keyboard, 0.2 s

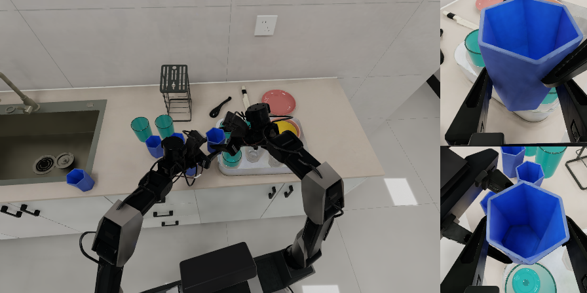R 2 648 427, -85 46 27, 30 -1 95, 61. L -5 682 423, 73 25 63, 65 1 -76, 59. Camera 869, 2 85 52, 100 -2 0

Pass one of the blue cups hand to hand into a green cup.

R> f1 s1 x41 L> a1 w1 x41
